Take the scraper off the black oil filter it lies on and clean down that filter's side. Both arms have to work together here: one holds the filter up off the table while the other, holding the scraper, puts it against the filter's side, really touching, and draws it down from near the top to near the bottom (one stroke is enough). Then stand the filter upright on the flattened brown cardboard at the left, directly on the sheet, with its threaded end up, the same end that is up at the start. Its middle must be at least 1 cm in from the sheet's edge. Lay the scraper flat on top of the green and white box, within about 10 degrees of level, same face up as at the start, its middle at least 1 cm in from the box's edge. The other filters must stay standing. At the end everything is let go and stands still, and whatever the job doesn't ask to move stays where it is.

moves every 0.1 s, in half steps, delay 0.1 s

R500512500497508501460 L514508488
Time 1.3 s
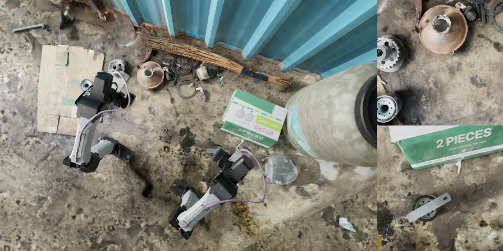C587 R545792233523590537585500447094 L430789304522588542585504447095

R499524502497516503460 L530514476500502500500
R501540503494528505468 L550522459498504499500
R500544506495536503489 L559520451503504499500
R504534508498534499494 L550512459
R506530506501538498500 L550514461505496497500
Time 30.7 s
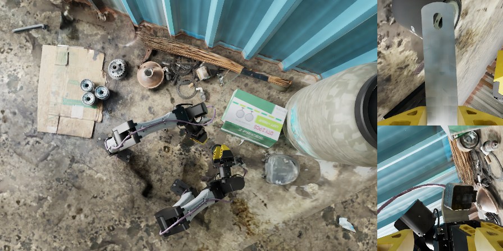C587 R534819245486515598465591481045 L517831246547555431561424481021

R496482513506506487500 L538370520485478441490
R493482510506506487500 L526378516488480444490
R495480511506506487500 L527374521488480444490
R497478510506506487500 L527368521489478440490
R497480510506504487500 L523370520493480441490
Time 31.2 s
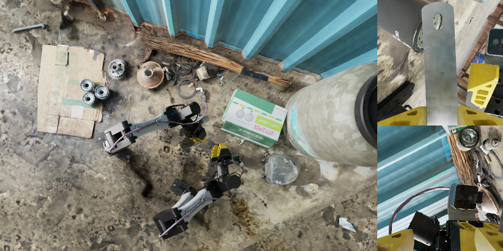C587 R532819247487516598464591480045 L518830248562541433558419504021

R495480509506504487500 L519368519495482442490
R495480509506504487500 L521362519497482441490
R498480508508504488500 L518366516505488443490
R501480504508504488500 L517372514510492447490
R505482504508504488500 L517374512517496451490
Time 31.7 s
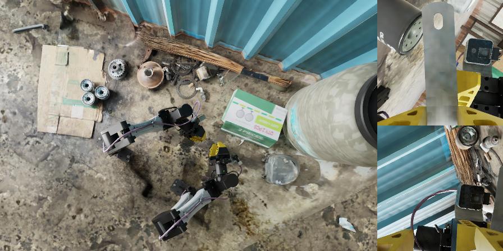C587 R531819248487516598464591480045 L518828250573530438552418522021

R505480504508504488500 L514382510519498453490
R503480503509504486500 L510388509520500456490
R503480503506504487500 L508390509520500456490
R503482503506502487500 L508398507519500458490
R503484503505502491500 L509416505516500463490
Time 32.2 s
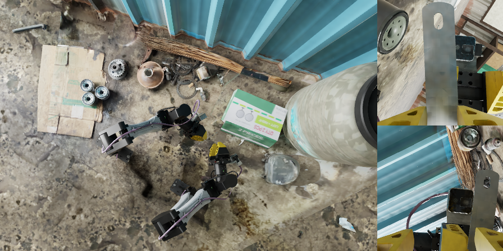C587 R531818248489515598466592482045 L519821251576525440546414521021

R503490503504500495500 L508442502513500473490
R502494501 L508468502507500483490
L506484502505502489490
L504488501504502493490
L502492501
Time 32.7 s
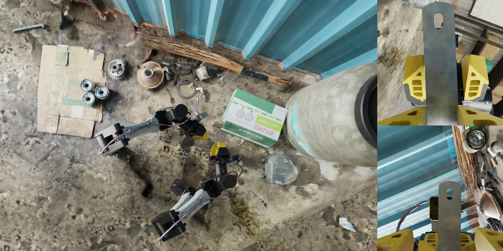C587 R531817248490514599469594484045 L520813252579519441534408516021

L502496501
hold
hold
hold
hold
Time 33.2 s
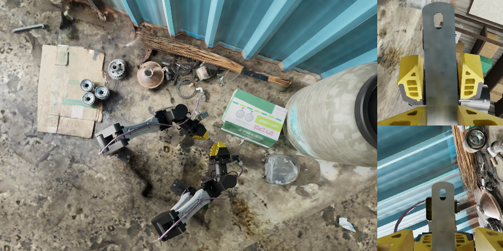C587 R531817248490514599469594484045 L520812252579518441533407515021

hold
L500504500
L500504500
L500504500
L500504500
R501502523498502499500 L500504500
R504504541496504499500 L500504500
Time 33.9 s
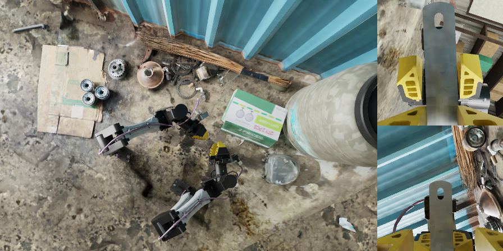C587 R531817248489514598469594483045 L520812252578518441532406515021

R507502540499506497500 L500504500
R513496540501510496500 L500504500
R517492534502512492500 L500504500
R514492538502510494500
R514490529504510493500
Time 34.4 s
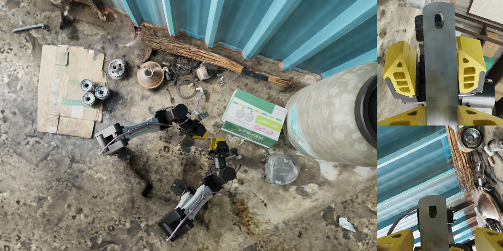C587 R530819255488517598467592480045 L520812252578518441533407515021

R513490525504508495500
R512492521504508495500
R510492522504506495500
R507492523504506495500
R507492523504506495500
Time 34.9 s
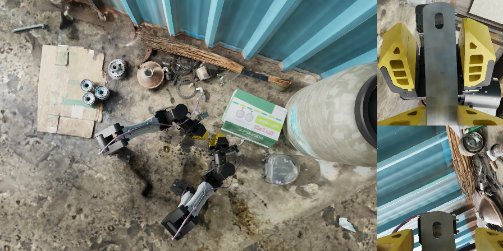C587 R530820260489518598468592480045 L520812252578518440533407515021

R506490521504506495500
R509488513506506495500
R510488509506506495500
R509490505504506495500
R507492504503506497500
